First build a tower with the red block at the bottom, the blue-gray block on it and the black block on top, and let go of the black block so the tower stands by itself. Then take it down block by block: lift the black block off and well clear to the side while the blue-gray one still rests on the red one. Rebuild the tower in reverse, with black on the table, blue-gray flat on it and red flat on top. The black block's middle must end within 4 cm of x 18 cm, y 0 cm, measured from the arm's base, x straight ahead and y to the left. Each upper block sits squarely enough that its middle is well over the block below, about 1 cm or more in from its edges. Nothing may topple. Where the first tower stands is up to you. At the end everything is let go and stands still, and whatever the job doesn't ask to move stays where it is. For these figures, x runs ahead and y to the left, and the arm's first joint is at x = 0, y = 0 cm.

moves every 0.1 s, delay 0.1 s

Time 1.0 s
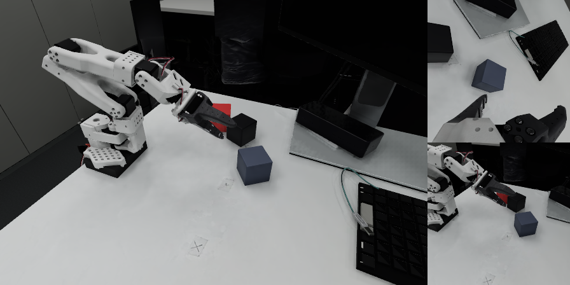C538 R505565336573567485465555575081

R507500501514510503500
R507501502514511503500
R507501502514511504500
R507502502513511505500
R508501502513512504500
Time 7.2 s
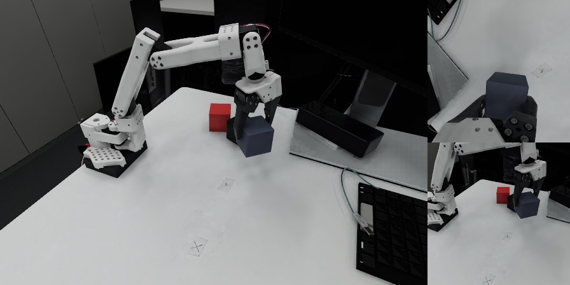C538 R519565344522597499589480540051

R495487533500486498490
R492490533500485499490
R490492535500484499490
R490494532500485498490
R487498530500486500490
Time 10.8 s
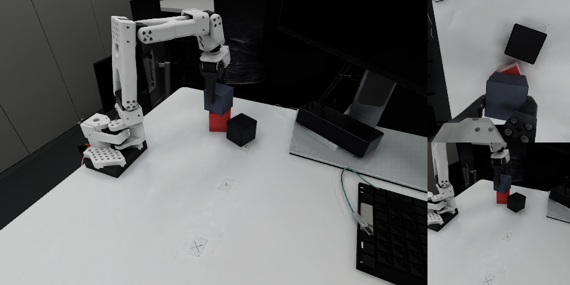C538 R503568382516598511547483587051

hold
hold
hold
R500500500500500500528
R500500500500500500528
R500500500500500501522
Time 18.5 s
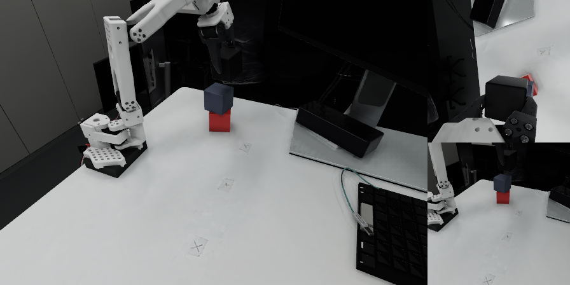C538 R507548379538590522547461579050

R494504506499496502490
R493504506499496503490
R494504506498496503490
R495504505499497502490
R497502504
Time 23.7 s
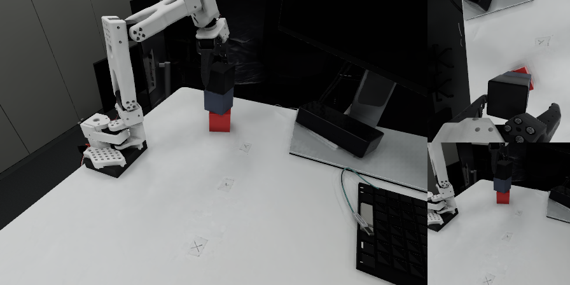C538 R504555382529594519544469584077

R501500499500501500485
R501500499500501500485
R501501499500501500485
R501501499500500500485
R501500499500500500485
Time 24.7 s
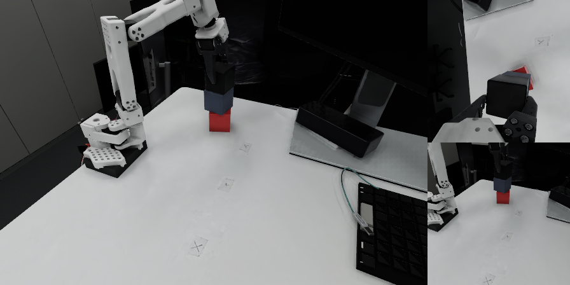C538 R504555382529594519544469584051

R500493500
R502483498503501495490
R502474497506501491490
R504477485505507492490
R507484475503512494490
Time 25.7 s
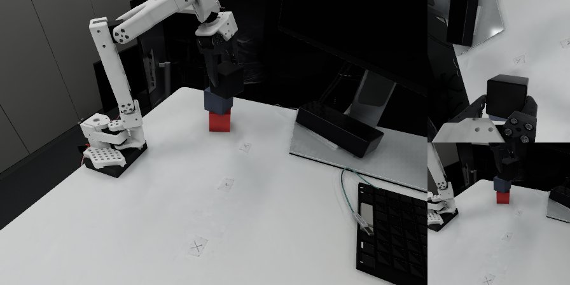C538 R507549365539591513564463568051

R499510474500513501490
R497510476500512500490
R495513473500514500490
R495512476500512501490
R494513477500512500490
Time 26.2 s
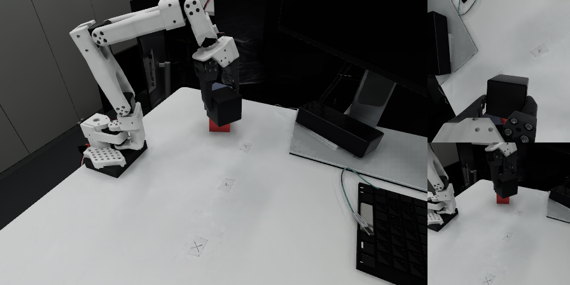C538 R506556351538593502580466550051

R492516475500514500490
R491516478500512501490
R491516479500512500490
R490517479500513500490
R490516482500511501490
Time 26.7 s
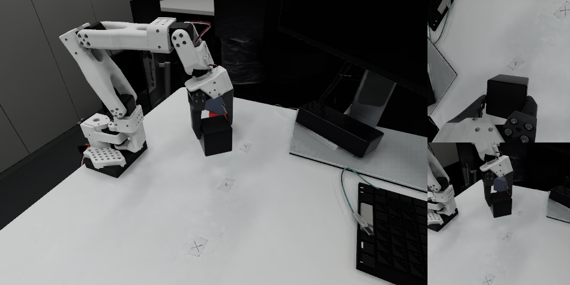C538 R501565339536593494590468530051

R494509490500506500490
R496507493500505499490
R496509493500505499490
R497509493500504499490
R498507495500503499490
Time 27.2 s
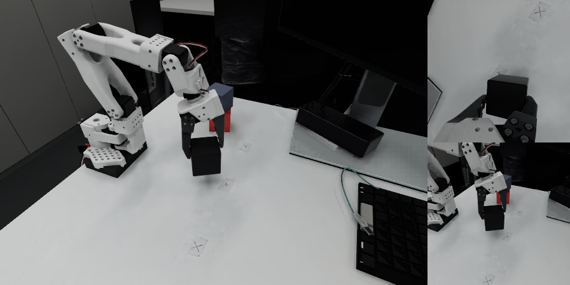C538 R498571334533594490593470519051

R498505496500503500490
R498505496
R498506496500503500490
R498506496
R498505497500502500490
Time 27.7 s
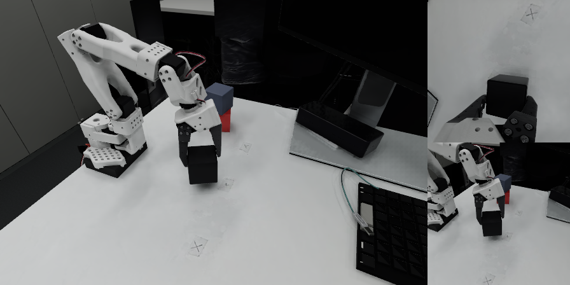C538 R497574332533594488594468514051

R499503498
hold
hold
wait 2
R502506502500498500490
R504513505500496500490
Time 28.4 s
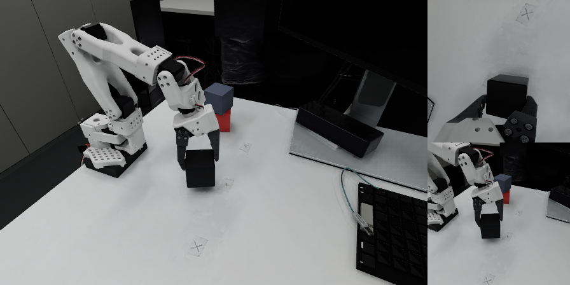C538 R496576331533594488594469513051

R502512505
R500509503
R501504503
R501501503
R501500503
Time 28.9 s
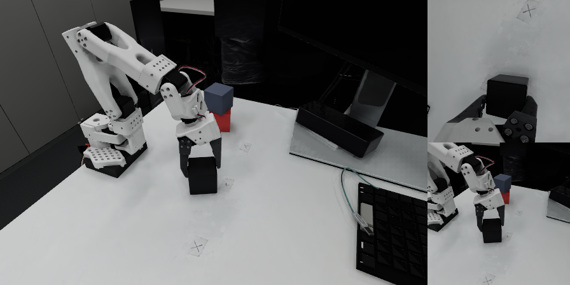C538 R497580331533594488594468513051

R500501503
R500501503
R500500502500499500528
R500501502500499500528
R500500501500499500522
R500500500500500500505
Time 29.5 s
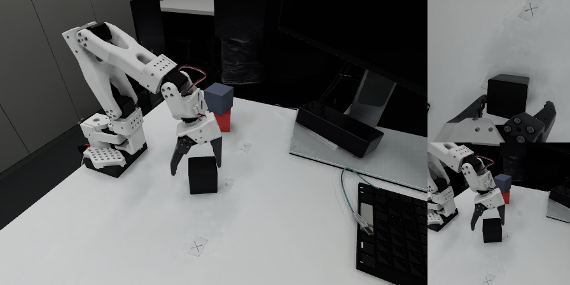C538 R497580331533593488594468514075

hold
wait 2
R503498500
R507495500500499500500
R506487501
R502479502500498501500
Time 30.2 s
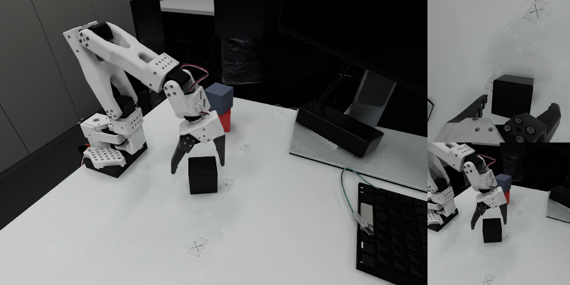C538 R499578331534593488594468515077

R506479509500494501500
R512481516500490501500
R514485523501486502500
R514486527500483503500
R508492518500489502500
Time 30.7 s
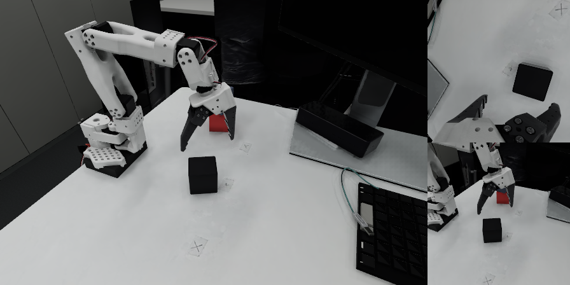C538 R504569339533594494590470531077

R507493519500490502500
R509491528500486503500
R507494520500489501500
R504495520500489501500
R504492529500486503500
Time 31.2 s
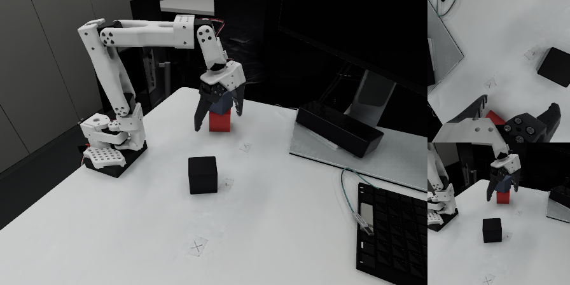C538 R507565350531595501583472549077

R504494522500490502500
R502495521500490502500
R501494529499486503500
R501496523500489501500
R499497522500489501500
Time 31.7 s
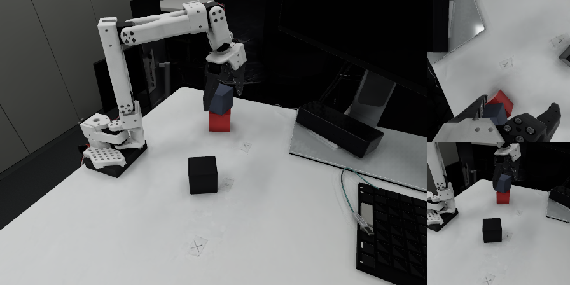C538 R509561363527596508570475567077

R497495528499486502500
R497497524499489502500
R497499519499492502500
R495499518499491502500
R495499517499492501500
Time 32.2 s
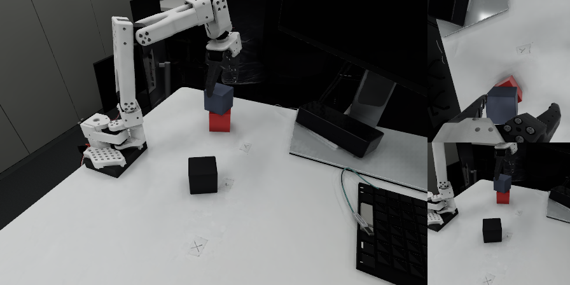C538 R508559375523597511557477579077

R496500514499494501500
R497500510499495501500
R498502507499496501500
R497503507499497501500
R497504507499497502500
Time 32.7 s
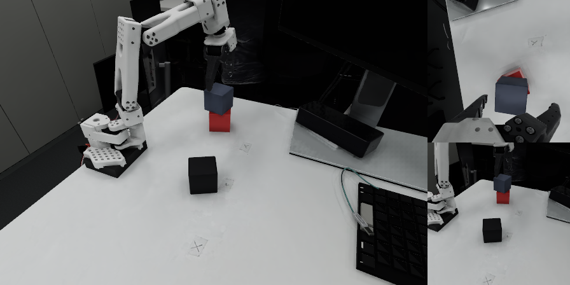C538 R506559381521597513550478584077

R498503507499497501500
R497504506499497501500
R497504505
R499502502
hold
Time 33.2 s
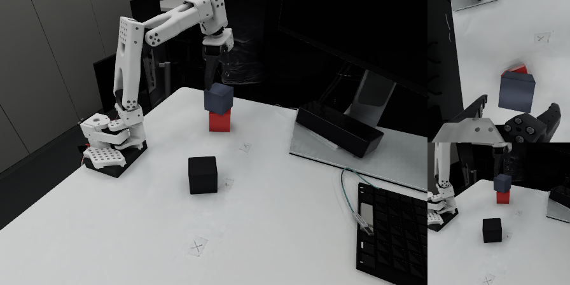C538 R505560384519597513546479586077

hold
hold
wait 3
R500506498
R500511496500501500500
R500513496
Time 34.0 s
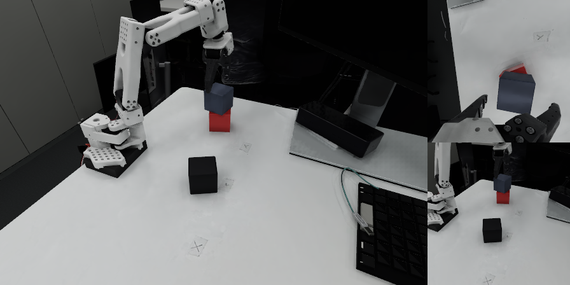C538 R504563384517598512546481587077

R501511498
R500510498
R500506498
R499502495500502500500
R498499493
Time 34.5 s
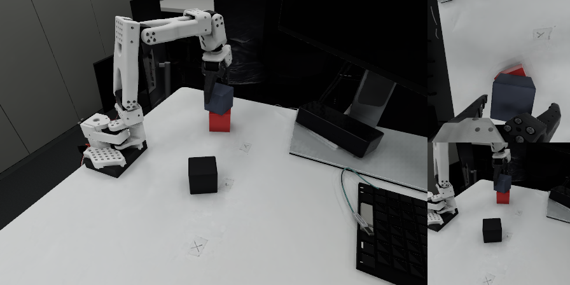C538 R504569383517598512546482587077

R499498495501501499493
R502498497501502498493
R502499498501501499485
R502499498500501499485
R502498498501501499485
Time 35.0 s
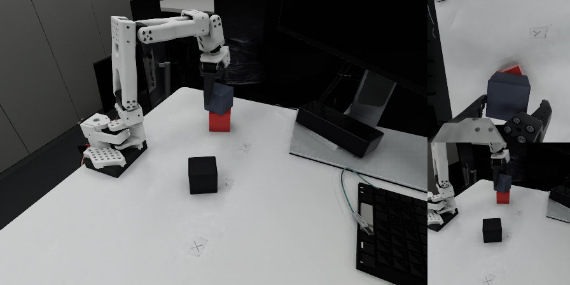C538 R503569382517598512546482587065

R502498498501501499485
R502499499500501499485
R500500499500501500485
R500500500500500500485
R501500500500500500493
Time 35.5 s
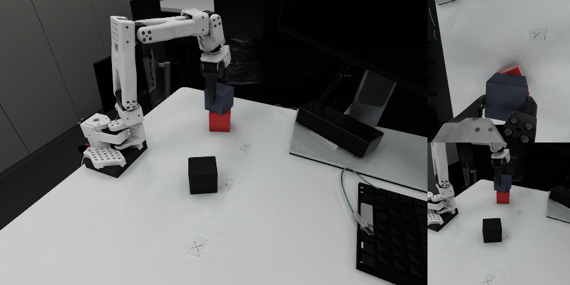C538 R503568382518598512547481586050

R500500500500500500493
R500497500500500500493
R500493500
R501487497500501500490
R502482496500502500490
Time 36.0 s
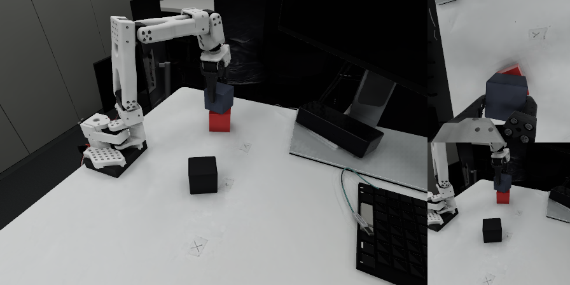C538 R503567381517598512547481586050

R506485486501507499490
R507490478500511499490
R506492469500515500490
R505494467500516500490
R503496478500511499490
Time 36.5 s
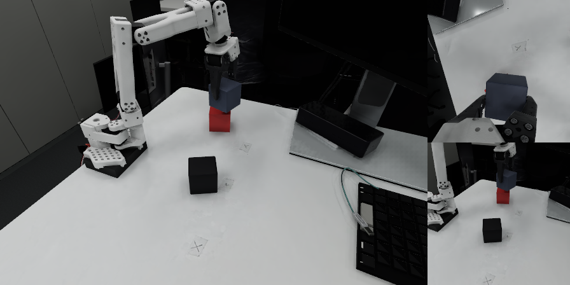C538 R507561371520598509562480576050

R500497478500510499490
R500497470500514499490
R500497478500511499490
R498497480500510499490
R496498472500514499490
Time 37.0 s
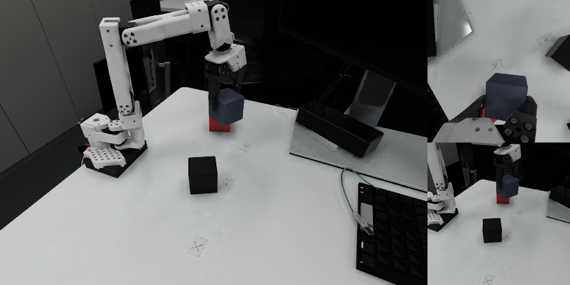C538 R507561358520598504577482561050

R494498465500518499490
R492499467500518499490
R490499469500518499490
R489500473500516499490
R493500483500510499490
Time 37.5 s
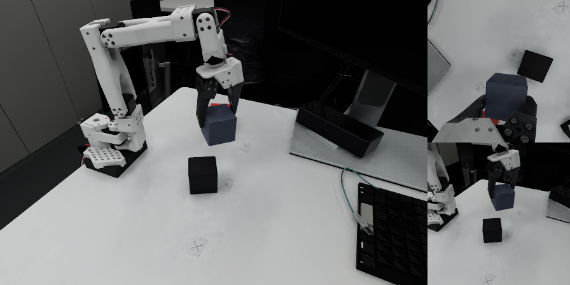C538 R503561342520598498592482535050

R493500487500508499490
R493500487500508499490
R493500487500508499490
R495500489499507498490
R496499493500504498490
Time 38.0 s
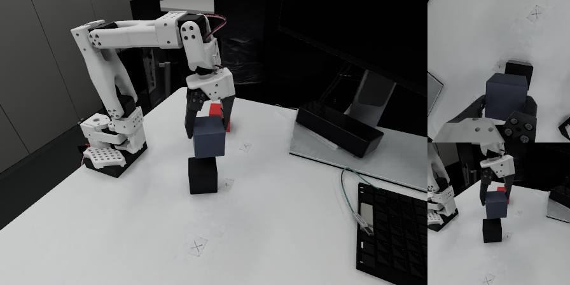C538 R499562335519598495596482520050

R497500495500503499490
R497501495500503500490
R496502495500504499490
R497501495500504499490
R497501495500504499490
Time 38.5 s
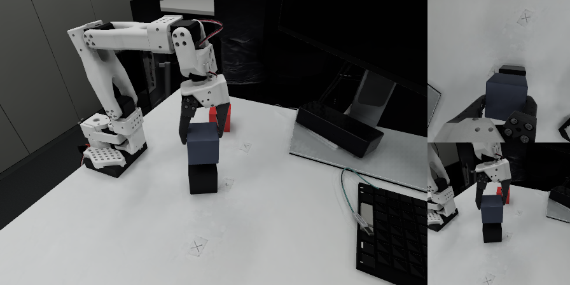C538 R497563332518598493598483513050

R498500496
hold
hold
hold
hold
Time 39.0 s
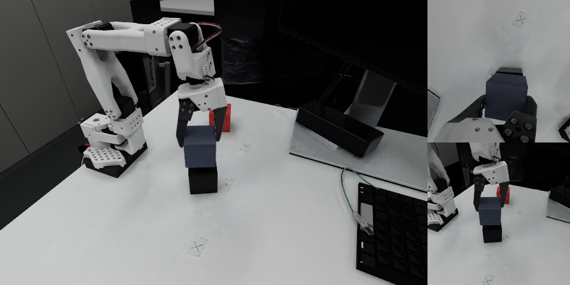C538 R496564331519598493598482511050

hold
hold
R502507503500498500490
R504513505500496499490
R502513505500497501490
R500509503
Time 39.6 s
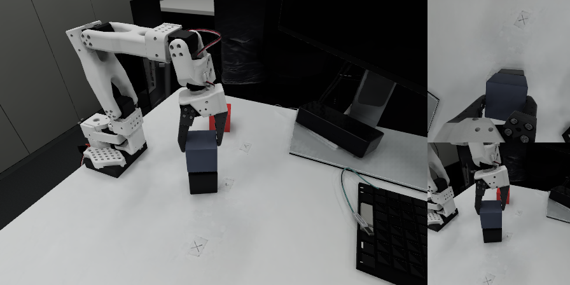C538 R496566331520598492598481511050

R501505502
R501502502
R501501503
R500502503
R500502502
R501501502500498500528
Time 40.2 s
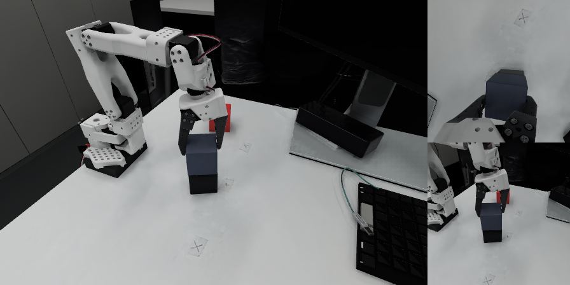C538 R496568331520598492598481511050

R501500502500499500528
R500501501500500500522
R499501501500499501506
hold
hold
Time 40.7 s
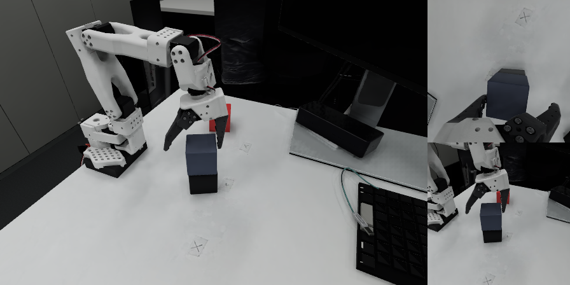C538 R497568331520598493597481512077

hold
R503499500
R505498500500499500500
R505487501499497499500
R503476503499496499500
R506479508499491498500
R510487513498485498500
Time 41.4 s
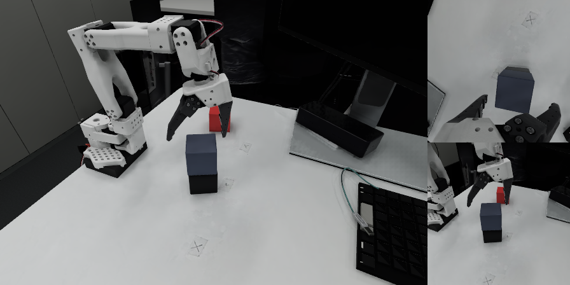C538 R499562332523597492596479517078

R511493519498482498500
R511496521498481498500
R510500522498481498500
R509502523498482498500
R508503525498481498500
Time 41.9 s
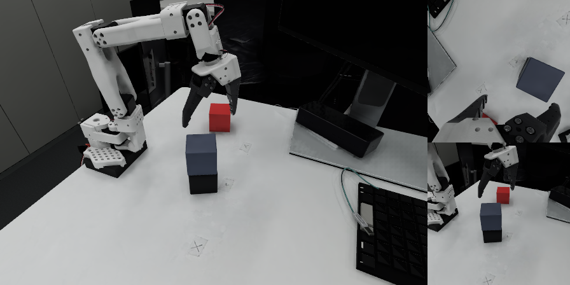C538 R504559343528596497585477547078

R508504525498481498500
R506505526498481497500
R504506526498481497500
R502508527499481498500
R502508527499481498500
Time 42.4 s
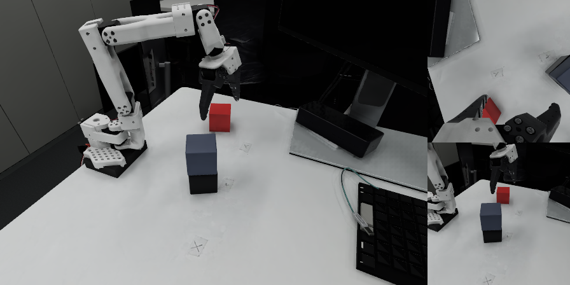C538 R507561356533594505563474573078

R499510528498481499500
R498510528499481498500
R496511528499481497500
R495512527499482498500
R496508516499489499500
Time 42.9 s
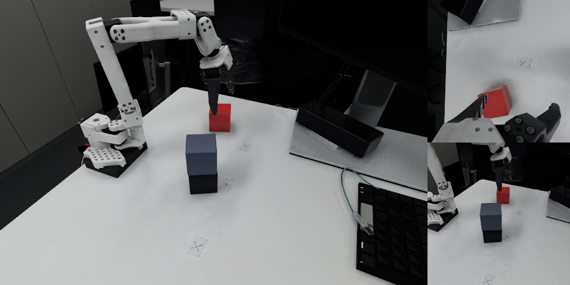C538 R507565371535592515533473590078

R496507513499491499500
R496508515499489498500
R495509515499489499500
R497507510499493499500
R497507507499494499500
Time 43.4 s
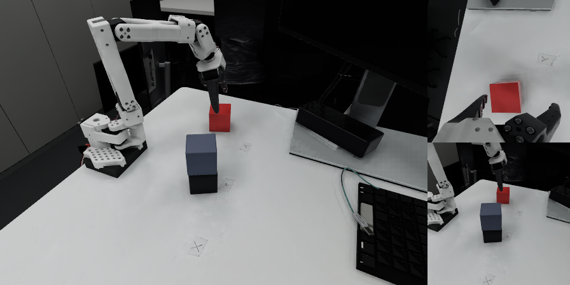C538 R505568379534592521515473595078

R497508506499494499500
R497507505499495499500
R497507504499496500500
R498507504499496500500
R498507505499495499500
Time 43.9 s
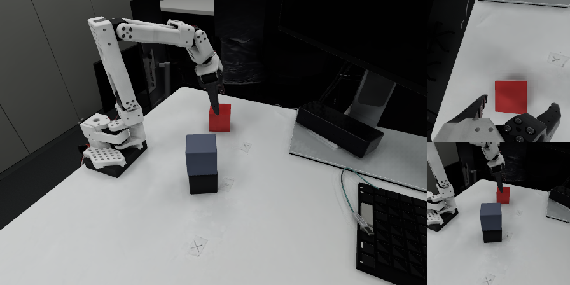C538 R504571382534591523507473596078

R498506505500495499500
R498504502
hold
hold
hold
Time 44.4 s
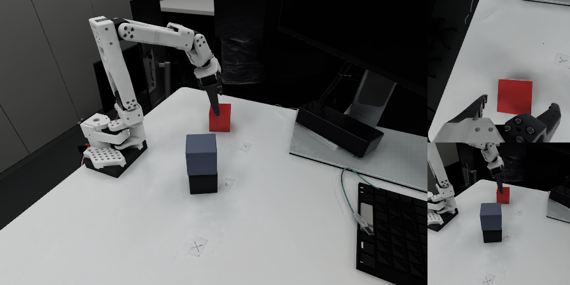C538 R503573383534591525502473596078

R501506498500501500500
R503510496
R502513495
R502514497500501499500
R501511497
R500508496
